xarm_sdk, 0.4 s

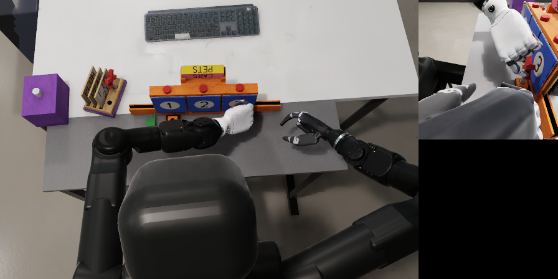R 389 -238 167, -7 89 -45, 100 8 0, 34, tips -22 88 168, -23 141 175, -27 102 120, -46 104 116, -64 103 111. L 475 -116 91, 63 1 -78, 0 -100 -1, 42, tips -6 86 166, -5 146 176, 7 100 122, 26 105 118, 44 108 116. Camera 55 -34 1146, 31 1 -95, -2 -100 -2
right.set_servo_cartesian([389.4, -237.6, 167.3, 179.6, -63.1, 94.9])
right.set_gripper_position(305)
right.move_thumb(-21.9, 88.3, 167.7)
right.move_index(-23.2, 141.4, 175.2)
right.move_middle(-26.9, 101.7, 120.2)
right.move_ring(-45.6, 103.9, 115.9)
right.move_little(-63.9, 102.6, 111.2)
left.set_servo_cartesian([474.9, -115.7, 91.1, -179.3, -38.9, -0.3])
left.set_gripper_position(385)
left.move_thumb(-5.9, 85.9, 165.9)
left.move_index(-5.4, 146.2, 176.3)
left.move_middle(6.6, 99.6, 121.9)
left.move_ring(25.7, 105.2, 117.9)
left.move_little(44.3, 108.3, 115.5)

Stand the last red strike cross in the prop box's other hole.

right.set_servo_cartesian([390.1, -236.6, 169.2, 179.9, -62.9, 94.5])
right.set_gripper_position(350)
right.move_thumb(-21.9, 89.0, 167.5)
right.move_index(-23.1, 140.6, 175.1)
right.move_ring(-45.5, 103.9, 115.8)
right.move_little(-63.9, 102.6, 111.1)
left.set_servo_cartesian([485.4, -116.5, 92.1, -180.0, -38.9, 0.3])
left.set_gripper_position(5)
left.move_thumb(-5.6, 90.8, 164.7)
left.move_index(-4.8, 139.9, 175.1)
left.move_middle(6.6, 99.6, 121.8)
